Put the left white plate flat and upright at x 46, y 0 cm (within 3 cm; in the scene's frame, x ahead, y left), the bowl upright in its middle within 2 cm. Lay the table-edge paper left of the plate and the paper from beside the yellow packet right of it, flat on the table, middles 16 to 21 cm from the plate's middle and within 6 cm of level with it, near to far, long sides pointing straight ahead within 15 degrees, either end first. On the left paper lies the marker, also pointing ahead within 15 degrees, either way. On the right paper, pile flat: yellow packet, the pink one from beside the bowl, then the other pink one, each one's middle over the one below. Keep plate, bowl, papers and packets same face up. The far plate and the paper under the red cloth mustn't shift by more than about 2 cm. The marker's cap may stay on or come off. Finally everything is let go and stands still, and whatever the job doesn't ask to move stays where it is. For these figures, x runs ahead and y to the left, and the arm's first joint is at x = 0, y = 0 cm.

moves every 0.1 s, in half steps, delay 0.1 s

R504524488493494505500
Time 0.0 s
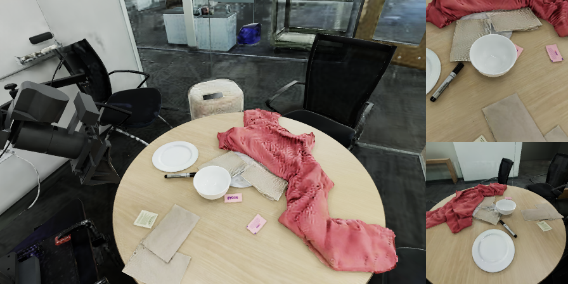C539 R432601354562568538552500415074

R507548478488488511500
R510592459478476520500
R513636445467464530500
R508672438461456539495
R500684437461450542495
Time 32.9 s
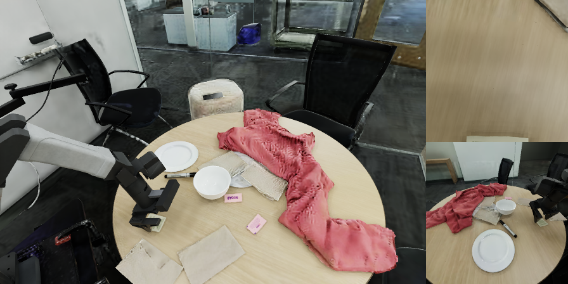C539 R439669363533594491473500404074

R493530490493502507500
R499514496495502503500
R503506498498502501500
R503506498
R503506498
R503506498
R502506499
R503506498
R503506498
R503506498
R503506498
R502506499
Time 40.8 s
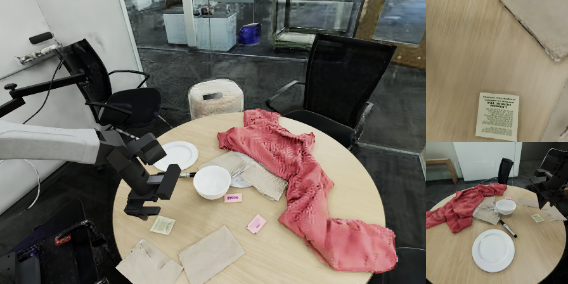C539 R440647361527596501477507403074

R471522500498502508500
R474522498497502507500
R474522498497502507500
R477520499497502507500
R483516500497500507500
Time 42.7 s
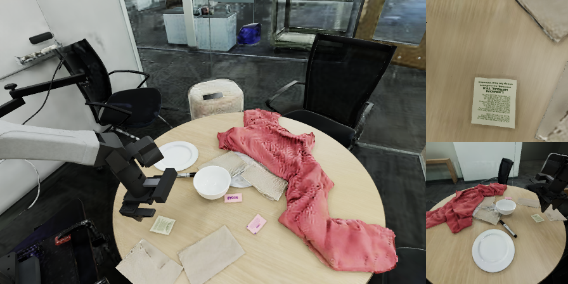C539 R437650361523597500475506403074

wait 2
R500504500
R496512498498500501500
R495518496
R496516498
R499510498
hold
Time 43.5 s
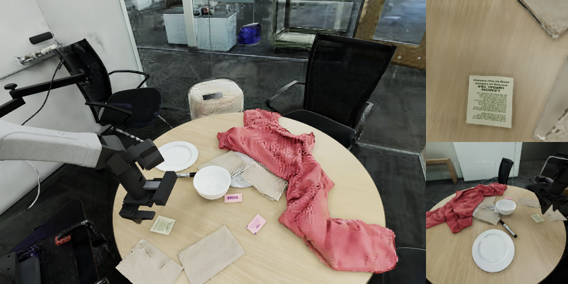C539 R436652360521598499475504403074

hold
hold
R527518503498502489500
R551534506495506479500
R567554505491508472500
R570568496485512471500
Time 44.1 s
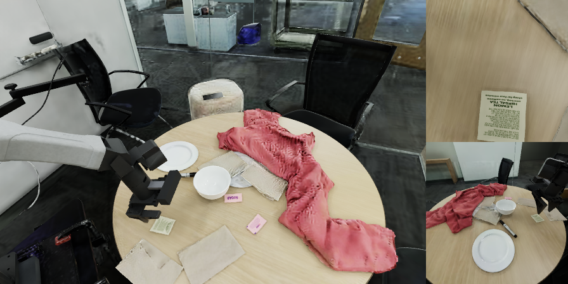C539 R443656364531595501475509404074

R540566484483510485500
R512562475481508501500
R499544477485506506500
R501530484489504502500
R505518489491504501500
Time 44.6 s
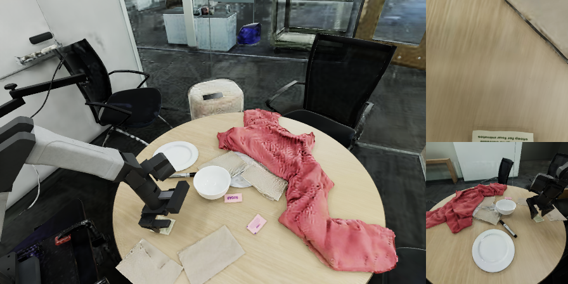C539 R446669361532594492473501404074

R503516491493504500500
R503518491494504502500
R500524490492504503500
R504514492494504502500
R508506494496504498500
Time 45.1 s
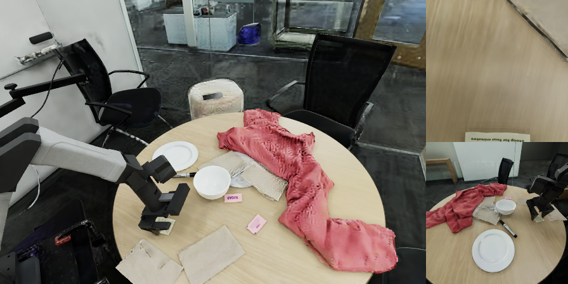C539 R445670361531594491473500404073

R508506494
R507506493
R507506493
R508506494
R507506493
R507506493
R505506494
R505506494
R505506494
R505506494
R505506494
R505506494
R505506494
R505508494
R505510494
R504510492
R504508492
R504508492496502501460
R505510494496502501460
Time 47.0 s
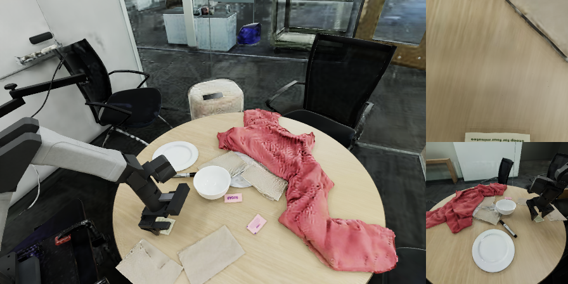C539 R446670361532594490472499404059

R504510495498502501460
R504508495498502501460
R502508496498502501460
R502508496498502501460
R502508496
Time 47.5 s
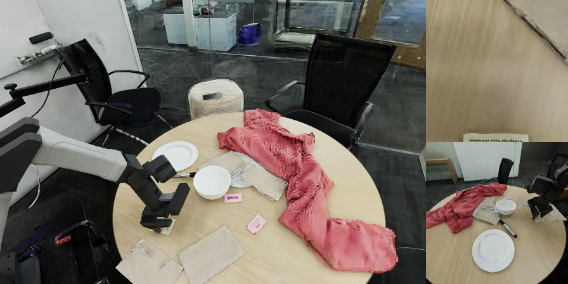C539 R446670361532594490472499404052

R502508496
R502508496
R502508496
R502508496
R502508496
R502508496
R502508496
R502508496
R506498498499502498506
R508490502501502497500
R511482502501502494500
R517472503504502492500
R523452509506502488500
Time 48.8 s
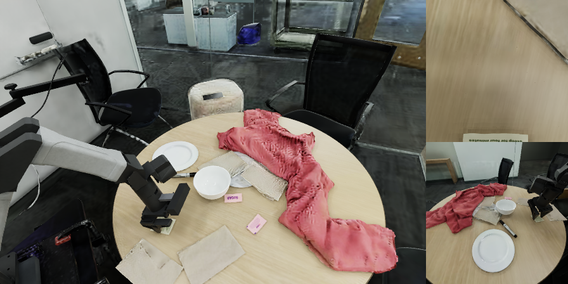C539 R446670361532594490472499404053

R528432512510502483500
R560420492511500480500
R591408474510500479500
R617412455508498480500
R629422445507496483500
R619444440502492489500
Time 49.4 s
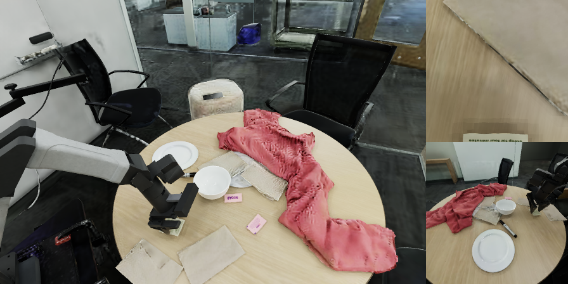C539 R460662354539592491468504405053

R603470438501490497500
R595484437497488502500
R596482439498488501500
R592484444499488498500
R584490449499490498500
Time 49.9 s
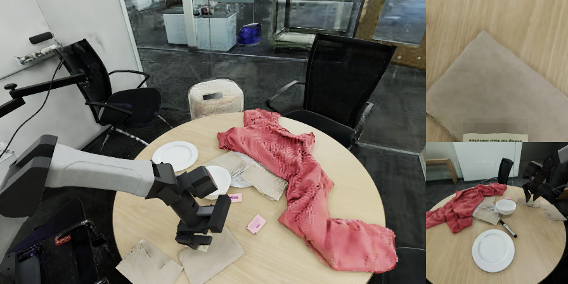C539 R480663340537592488469500405053

R551506468499490503500
R525518483502490506500
R507516495502492506500
R504506502502494503500
R509488503503494498500
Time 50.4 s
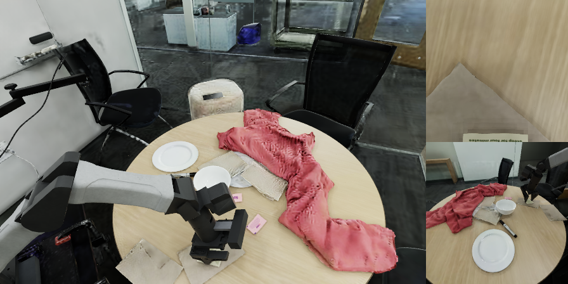C539 R484669334532594487471496404053

R509486503503496498500
R509486503
R509486503
R509486503
R509486503
R509486503
R508488502
R507490500
R503494498
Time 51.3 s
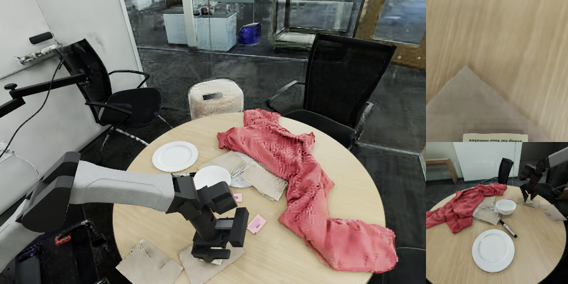C539 R485668335533594489473498404053

R502496496
R501498497
hold
hold
hold
R500498500500500500518
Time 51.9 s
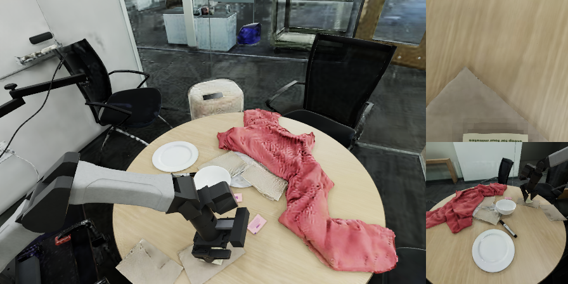C539 R485668335533594489473498404053

R500498500500500500518
R502498499500500500511
hold
hold
hold
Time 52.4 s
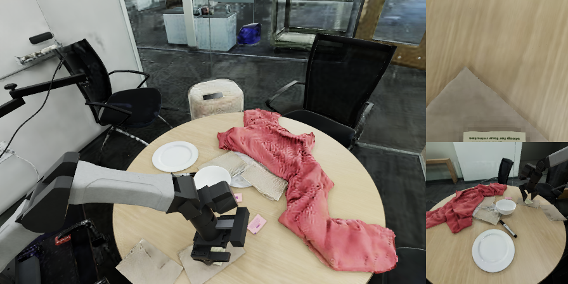C539 R485667335533594489473498404070

hold
R508468502502500492500
R517434503504500485500
R501402540504494481500
R486372578505490475500
R456372620506484477500
R428394656505480482500
R407434668502482492495
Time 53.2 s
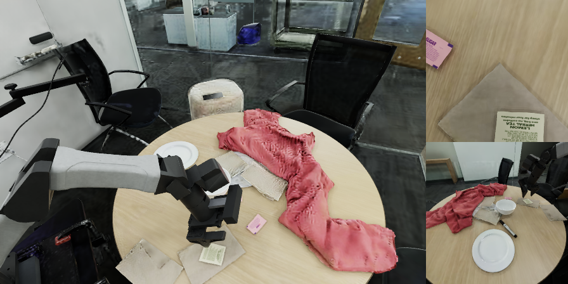C539 R482652350543590495482503402070

R398464658499486496495
R397482644498488497492
R403482637498490494492
R407482637499490491495
R410486640499488491496
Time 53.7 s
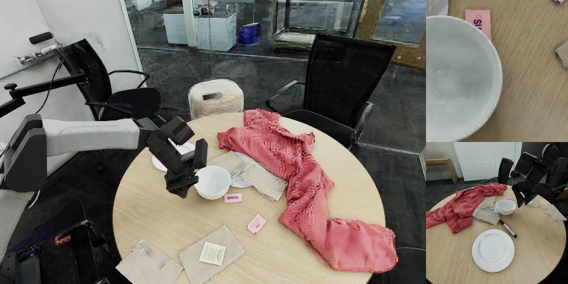C539 R461651383542591501499502400056

R424492633502488492492
R437502624502490492492
R451516585498496497492
R464522557495500496492
R483514529497504495500
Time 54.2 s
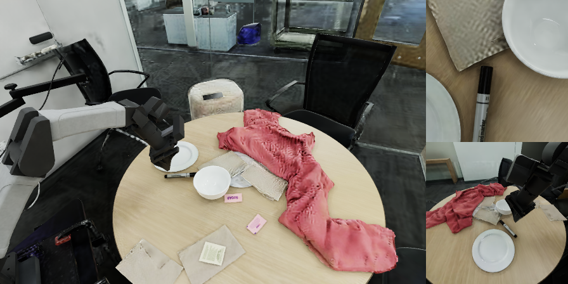C539 R447651407544590507510503401038

R498504511498504494500
R502500503499504496500
hold
hold
hold
hold
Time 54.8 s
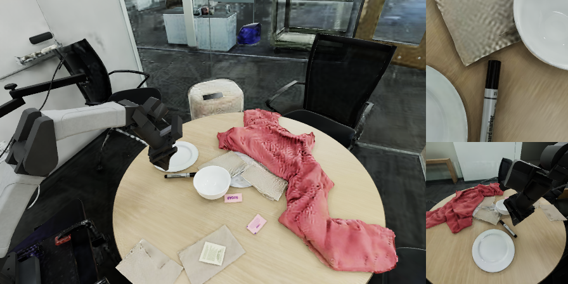C539 R447651408545589506509502400040

R498500504
R498500504
R496500505
R498500504
R497500502
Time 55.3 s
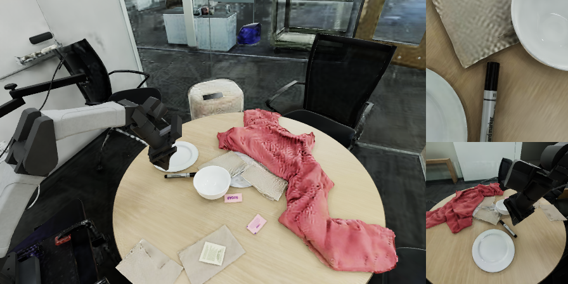C539 R447651408546589505508502400040

R500500500
R500500500
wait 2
R523518506502506492500
R548534513502510482500
R568560514502516474500
R575576507497518471500
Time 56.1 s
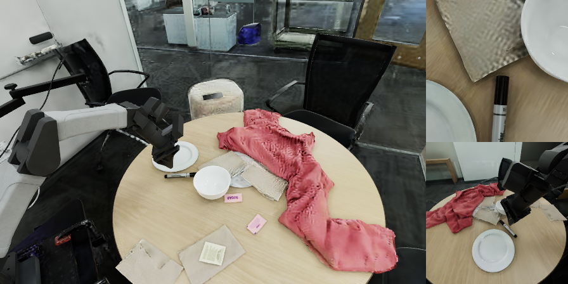C539 R453655413554584508505506400040

R552574491491514484500
R528566478487510495500
R514542481490506500500
R510524486494504499500
R509516489496504501500
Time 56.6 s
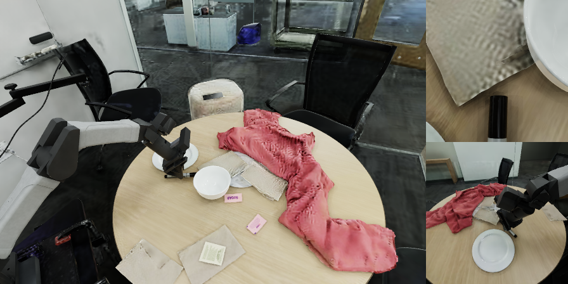C539 R457669412559581501501500400040

R508516490
R504524488497504502500
R500528483493502505500
R501522484495502503500
R503518486
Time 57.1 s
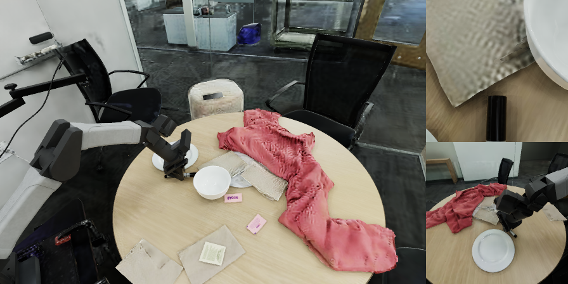C539 R458670412559581500501499400040

R501520487495502503460
R501520487495502503460
R502508489499502503476
R503496491501502502486
R502498492499502503487
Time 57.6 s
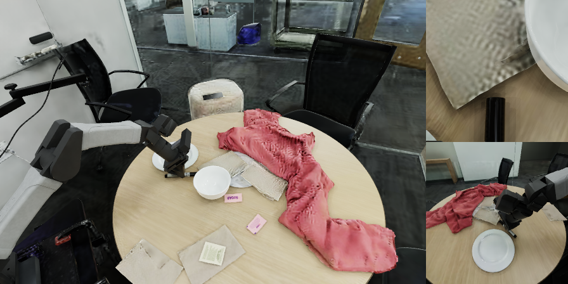C539 R458670412559580500500500400014

R502498492499502503487
R502498492
R502498492
R502498492
R502498492
R501498494
R501498494
R502498496
hold
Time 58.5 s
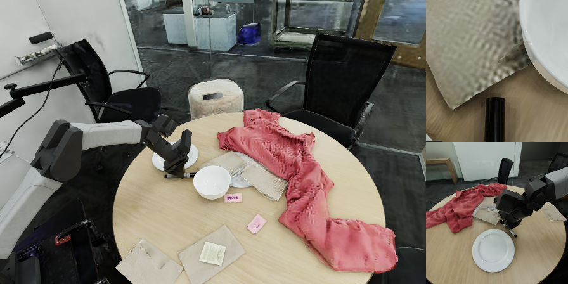C539 R458670411559581499500499400014

hold
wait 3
R506468505507498495490
R510438510510498490490
R505400511517494486490
R502360513521490478490
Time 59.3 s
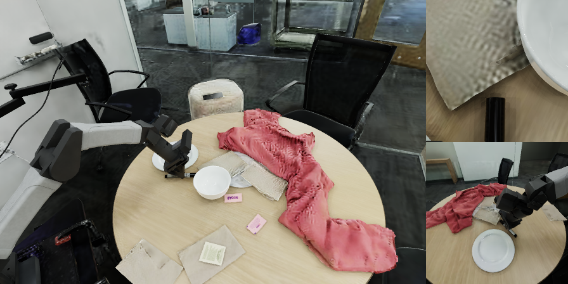C539 R459669410559581500499501400014

R484364511517462479490
R465386505509438482490
R439432486495420486490
R424474470485412489490
R417492465482408491490
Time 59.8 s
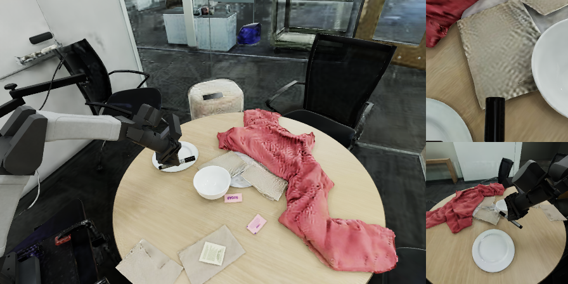C539 R453652409563573527531509405014

R417490467483406490490
R421478474490404485490
R425472479493402483490
R423474480495402482490
R423482480495402482490
